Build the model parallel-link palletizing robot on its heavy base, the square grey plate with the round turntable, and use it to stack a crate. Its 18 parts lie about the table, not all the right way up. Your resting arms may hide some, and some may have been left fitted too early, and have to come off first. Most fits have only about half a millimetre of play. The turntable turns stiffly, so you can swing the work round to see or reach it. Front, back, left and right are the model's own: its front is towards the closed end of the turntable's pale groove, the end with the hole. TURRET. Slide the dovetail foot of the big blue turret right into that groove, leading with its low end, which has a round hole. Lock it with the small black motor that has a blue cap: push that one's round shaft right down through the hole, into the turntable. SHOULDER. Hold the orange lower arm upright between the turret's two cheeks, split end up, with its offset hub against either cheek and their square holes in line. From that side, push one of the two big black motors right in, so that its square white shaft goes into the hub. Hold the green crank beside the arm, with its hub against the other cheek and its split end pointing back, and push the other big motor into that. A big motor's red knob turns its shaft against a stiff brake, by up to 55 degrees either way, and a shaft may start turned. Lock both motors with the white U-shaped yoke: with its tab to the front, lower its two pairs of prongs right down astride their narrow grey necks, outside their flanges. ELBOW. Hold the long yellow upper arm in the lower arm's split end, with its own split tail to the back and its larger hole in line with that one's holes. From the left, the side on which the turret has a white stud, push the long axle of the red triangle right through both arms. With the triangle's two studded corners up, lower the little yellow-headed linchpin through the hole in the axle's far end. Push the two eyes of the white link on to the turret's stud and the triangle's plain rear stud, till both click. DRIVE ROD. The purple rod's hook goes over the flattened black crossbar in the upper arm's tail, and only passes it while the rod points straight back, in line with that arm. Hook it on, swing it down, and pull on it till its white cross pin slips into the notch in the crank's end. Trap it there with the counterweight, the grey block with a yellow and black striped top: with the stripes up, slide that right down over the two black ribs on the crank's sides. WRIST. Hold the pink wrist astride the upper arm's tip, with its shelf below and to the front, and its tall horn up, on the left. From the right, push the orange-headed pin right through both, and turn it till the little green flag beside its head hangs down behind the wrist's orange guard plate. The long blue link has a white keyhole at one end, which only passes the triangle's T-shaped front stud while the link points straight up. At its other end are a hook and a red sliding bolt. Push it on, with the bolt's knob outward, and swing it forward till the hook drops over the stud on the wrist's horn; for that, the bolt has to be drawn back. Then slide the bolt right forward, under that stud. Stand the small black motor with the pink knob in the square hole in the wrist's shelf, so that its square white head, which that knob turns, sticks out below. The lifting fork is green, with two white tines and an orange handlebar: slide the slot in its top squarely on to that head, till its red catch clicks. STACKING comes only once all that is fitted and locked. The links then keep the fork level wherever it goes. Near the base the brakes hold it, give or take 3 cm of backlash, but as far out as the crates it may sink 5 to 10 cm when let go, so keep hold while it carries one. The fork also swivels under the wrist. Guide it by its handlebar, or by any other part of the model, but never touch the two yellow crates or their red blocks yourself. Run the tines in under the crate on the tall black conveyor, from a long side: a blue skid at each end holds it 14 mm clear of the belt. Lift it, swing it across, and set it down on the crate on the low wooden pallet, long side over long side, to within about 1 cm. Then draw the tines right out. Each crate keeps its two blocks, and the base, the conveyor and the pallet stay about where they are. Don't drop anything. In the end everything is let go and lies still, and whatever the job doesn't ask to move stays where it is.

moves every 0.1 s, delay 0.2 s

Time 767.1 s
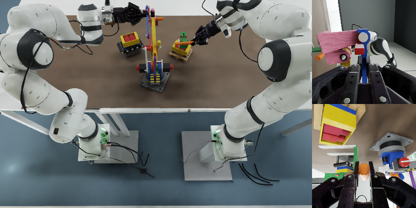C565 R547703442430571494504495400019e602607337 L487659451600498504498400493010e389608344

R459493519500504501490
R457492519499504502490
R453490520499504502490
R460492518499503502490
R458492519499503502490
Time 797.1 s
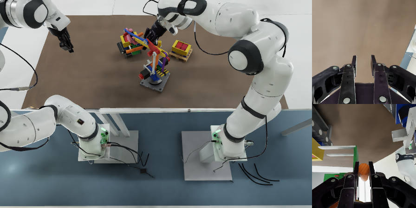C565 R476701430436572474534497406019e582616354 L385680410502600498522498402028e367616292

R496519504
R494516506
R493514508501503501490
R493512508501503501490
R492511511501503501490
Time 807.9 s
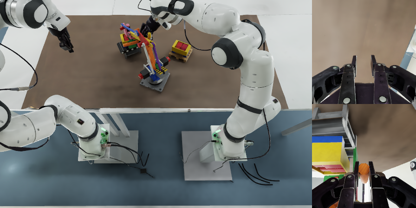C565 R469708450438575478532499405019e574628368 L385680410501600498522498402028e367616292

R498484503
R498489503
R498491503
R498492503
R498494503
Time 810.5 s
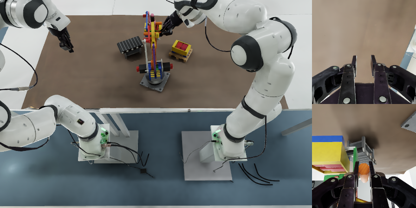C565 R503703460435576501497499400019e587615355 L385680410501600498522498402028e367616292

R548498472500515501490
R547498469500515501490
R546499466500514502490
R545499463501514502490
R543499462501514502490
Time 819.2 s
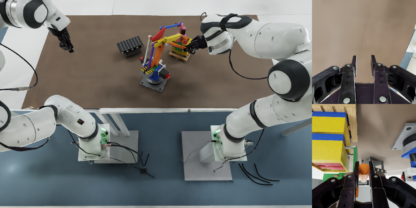C565 R539711437438573529458500409019e604605322 L385680410502600498522498402028e367616292

R501507499
R501506499
R501505499
R501503499
hold
hold
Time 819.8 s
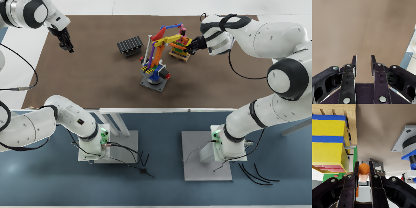C565 R539712437438574528458499409019e604605323 L385680410502600498522498402028e367616292

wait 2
R498499500
R497500499499501500490
R496500497
R495500496499502499490
R494500494
R493500492
R493500491
R493499489
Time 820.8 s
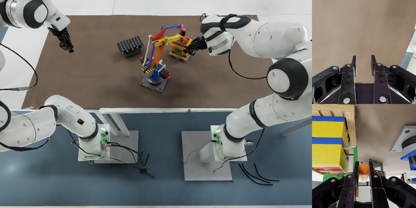C565 R539713436438574527458498409019e603605323 L385680410502600498522498402028e367616292

R492498488
R492497487
R491496486
R491496484
R492496484
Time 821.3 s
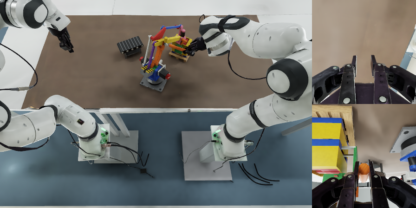C565 R538714436439574527458498409019e603605323 L385680410502600498522498402028e367616292

R492496484
R492496484
R493496484
R493496484
R493496484
R493496484
R493496484
R493495484
R493495484
R492494484
R492494484
R492494484
R492494483
R492494483
R492494482
R491494481
R491494481
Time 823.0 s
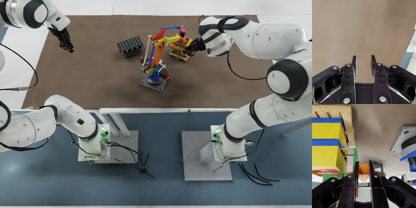C565 R538714435439574528457498410019e603605323 L385680410502600498522498402028e367616292

R490494480
R490495479
R490495478
R489495477
R490495478
R490495478
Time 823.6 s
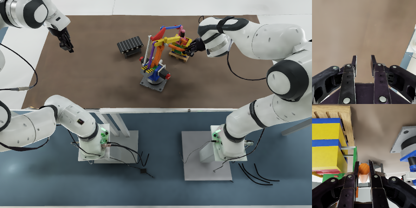C565 R537714435440574528456498410019e603605323 L385680410502600498522498402028e367616292

R490495479
R490495479
R490495479
R490495479
R490495479
R490494479
R493494484
R496494489
R496493490
R498493494
R499493497
R500493499
R500493500
R501493502
R502493504
R502493505
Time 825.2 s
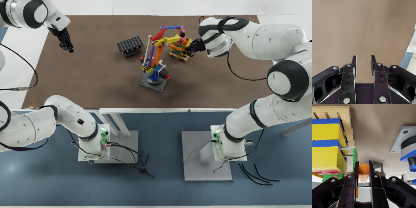C565 R538714435439574528456498410019e603605322 L385680410502600498522498402028e367616292

R501493506
R501493507
R502493507
R501493507
R501493507
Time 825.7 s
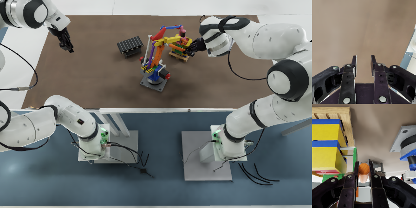C565 R538714435438574527456497410019e603605323 L385680410502600498522498402028e367616292

R501493507
R501493507
R500493507
R499494505
R498495503
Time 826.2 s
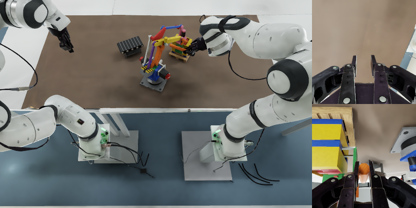C565 R539713436439575527457498410019e603605323 L385680410502600498522498402028e367616292

R498497501
R498499500
hold
hold
hold
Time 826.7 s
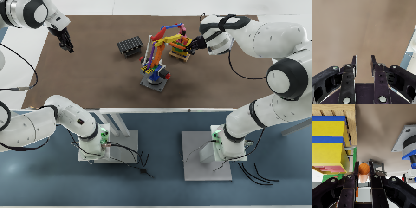C565 R539712437439575527457498410019e603605323 L385680410502600498522498402028e367616292

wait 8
R498500498
R498500497
R498500496
R498500495
R497500494
R497500492
R497500491
R498500491
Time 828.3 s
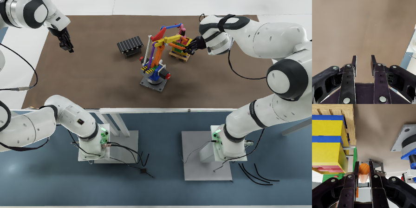C565 R538712436439575527457498410019e603605323 L385680410502600498522498402028e367616292

R499500491
R499500491
R500500491
R500500491
R501499492
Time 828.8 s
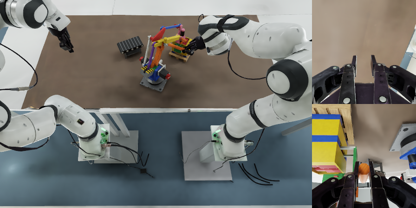C565 R537712436439575526457497410019e603605323 L385680410502600498522498402028e367616292

R501499492
R501499492
R501499492
R501498493
R501497493
R501496494
R500496495
R499496496
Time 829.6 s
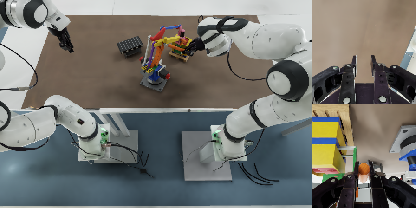C565 R537713435440575527457498410019e603605322 L385680410502600498522498402028e367616292

R498497498
R498498499
R498500499
hold
hold
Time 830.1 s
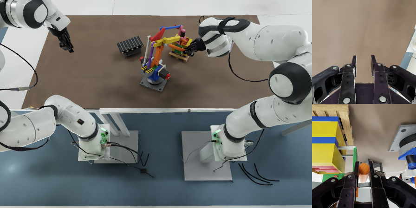C565 R537712434440575528456498410019e604605320 L385680410502600498522498402028e367616292

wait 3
R499500499
R498500498
R497501496
R496501494
R496501492
R496501491
R497501490
R497502490
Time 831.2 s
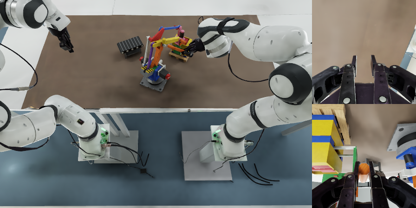C565 R536712432439574527457498410019e604605320 L385680410502600498522498402028e367616292

R498503491
R499504491
R500504493
R501505493
R501505495
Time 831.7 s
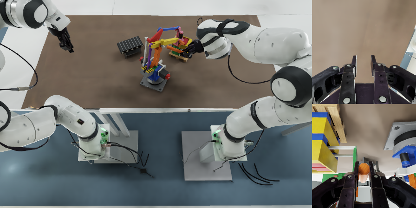C565 R534711430438574527457498410019e604605318 L385680410502600498522498402028e367616292

R502505496
R502505496
R502505496
R502505497
R502504497
R501503498
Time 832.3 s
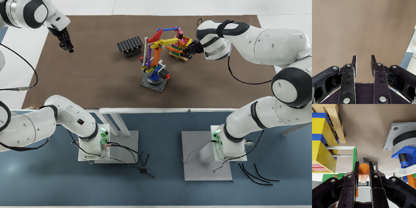C565 R534712429439574528457498410019e605605318 L385680410502600498522498402028e367616292

R501502499
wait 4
R499500500
R498500498
R497500496
R496500494
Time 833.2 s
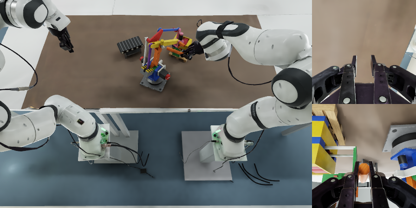C565 R534713428439574528457498410019e605605317 L385680410502600498522498402028e367616292

R495500491
R494499489
R493499487
R492498486
R492498486
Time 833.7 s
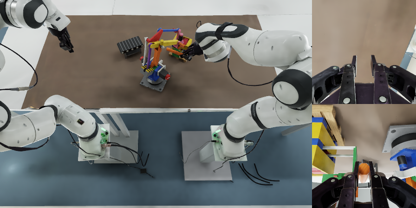C565 R533713427440575528456498410019e605605317 L385680410502600498522498402028e367616292

R492499486
R493499488
R493499488
R493499488
R494499490
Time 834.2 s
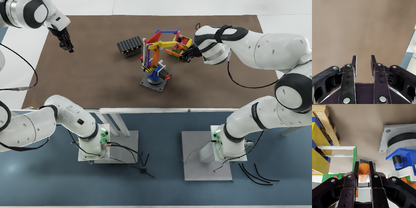C565 R532713424440575528456498410019e606605314 L385680410502600498522498402028e367616292

R494499490
R494499491
R495499492
R496499494
R496499495
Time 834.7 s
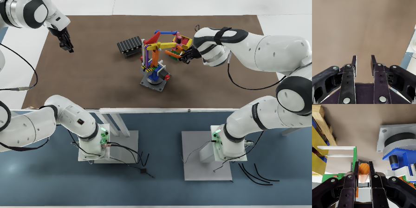C565 R531713421440575528456498410019e606605313 L385680410502600498522498402028e367616292

R497499497
R497499497
R497499497
R497499498
R498499498
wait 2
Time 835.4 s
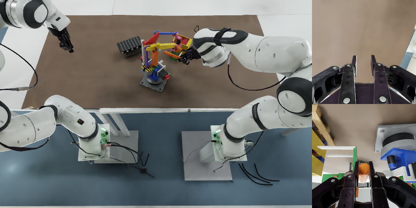C565 R530713420440575528456498410019e606605312 L385680410502600498522498402028e367616292

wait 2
R497498498
R494498495
R492498492
R491498492499500500490
R493497493
R494497494
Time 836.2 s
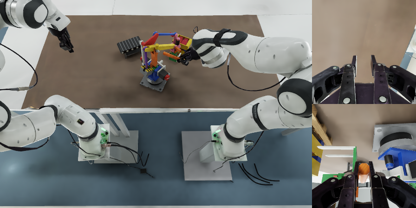C565 R528713418439575527457498410019e606605312 L385680410502600498522498402028e367616292

R495497495
R498498498
R500499501
R501499503
R501499503
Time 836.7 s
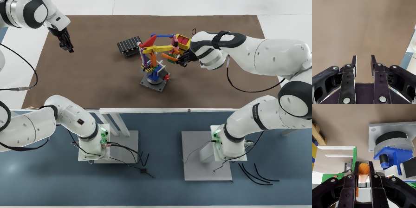C565 R526713416439575526457497410019e606605311 L385680410502600498522498402028e367616292

R501499503
R501499503
R501499503
R501499503
R501499503
R501499503
R501499503
R501499503
R501499503
R501499503
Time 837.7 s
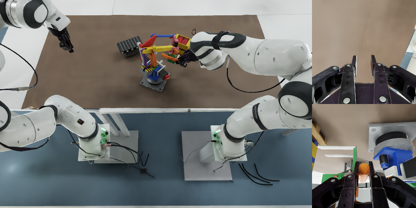C565 R526713416439575526457497410019e606605311 L385680410502600498522498402028e367616292

R501499503
R501499503
R501499503
R501499503
R501499503
R501499503
R501499502
R501499502
R501499502
R500499502
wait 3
R500499501499500500518
R500500501499500500518
R500500500499500500518
R500501500499500500510
R500502499
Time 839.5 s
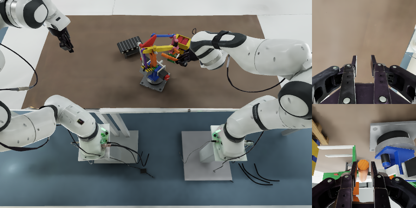C565 R526712417439575527456497410032e607605311 L385680410502600498522498402028e367616292

R500502499
R500502499
R500502499
R501502499
R501502500
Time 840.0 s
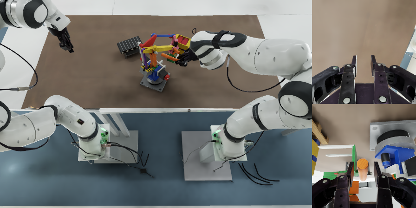C565 R526712417439575527456497410036e607605311 L385680410502600498522498402028e367616292

R501502500
R507496497
R512490494501499499500
R517481491
R522474487
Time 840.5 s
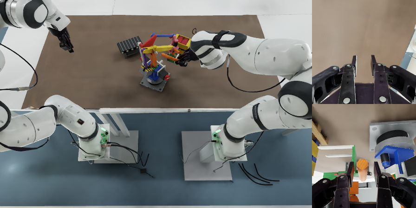C565 R527712417439575526456496410036e607605310 L385680410502600498522498402028e367616292

R525470483
R527468481
R530468482502500499500
R532467484502499498500
R540467495503495492500
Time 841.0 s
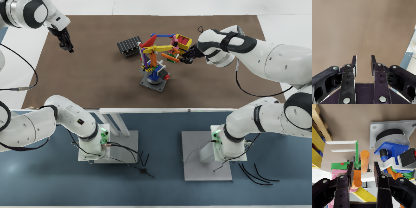C565 R533704415440576525457496410036e610607300 L385680410502600498522498402028e367616292

R548466506503492487500
R548468515503490485500
R544469521503490486500
R535473522502490487500
R532477523502489487500
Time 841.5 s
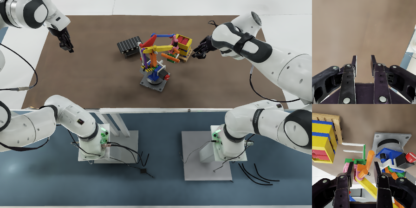C565 R549693415449583523465504407036e611611288 L385680410502600498522498402028e367616292

R532479524501487487500
R530482526500487488500
R533484525499487488500
R536485523499486487500
R534487520499486488500
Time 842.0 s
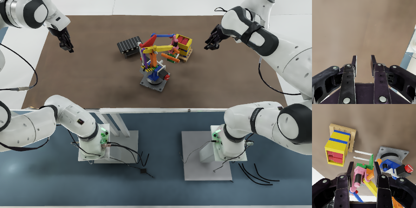C565 R564684420462590519476510403036e607610289 L385680410502600498522498402028e367616292

R536489513499485488500
R538491506498485488500
R537493502498486489500
R537496496498485489500
R537498492497485489500
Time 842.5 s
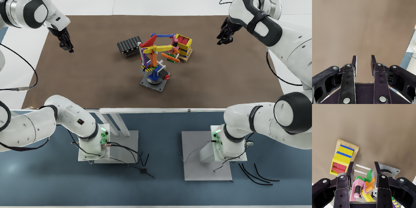C565 R580679422475596512492510401036e606609294 L385680410502600498522498402028e367616292

R535499490497485489500
R533499489498485490500
R529498490498486491500
R525498490498487493500
R520497491499489494500
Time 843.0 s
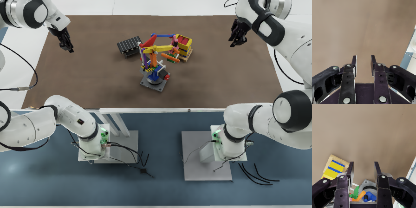C565 R595680417489599504507505400036e605609294 L385680410502600498522498402028e367616292

R514496493500491496500
R510496494501492497500
R508496495501492498500
R507496495501492498500
R507497495500493498500
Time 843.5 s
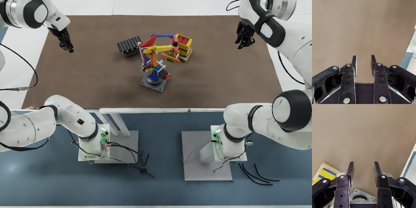C565 R603680414496600500515501401036e605609294 L385680410502600498522498402028e367616292

R506497495500493498500
R506497496501493498500
R505497497501493498500
R503497498501494499500
R500497498501495500500
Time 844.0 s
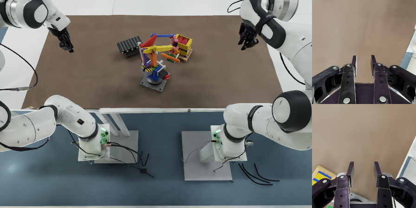C565 R607680412500600498519499402036e605609293 L385680410502600498522498402028e367616292

R498497499502495500500
R498497500502495501500
R497497500502495501500
R497498500502495501500
R497498500502496501500
R497499500
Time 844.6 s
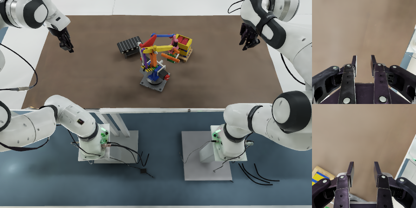C565 R608679412500600498521498402036e605609293 L385680410502600498522498402028e367616292

R497500500
R497502501
R497503501
R497503501
R497502501
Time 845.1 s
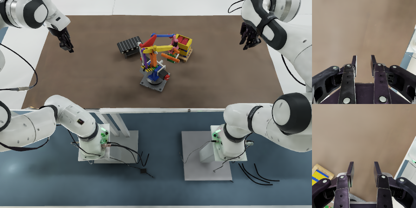C565 R608678411500600499524499403036e605609292 L385680410502600498522498402028e367616292

R497501501
R498500501
R498499501
hold
hold
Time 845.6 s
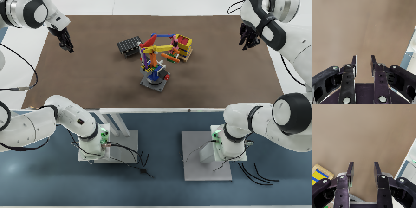C565 R608679412500600500525500403036e605609292 L385680410502600498522498402028e367616292

hold
hold
hold
hold
hold
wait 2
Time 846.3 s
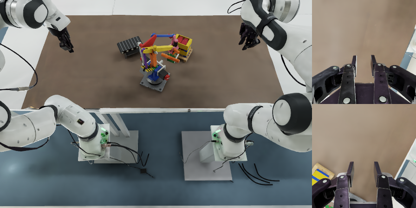C565 R607679412500600500525500403036e605609292 L385680410502600498522498402028e367616292

hold
hold
hold
hold
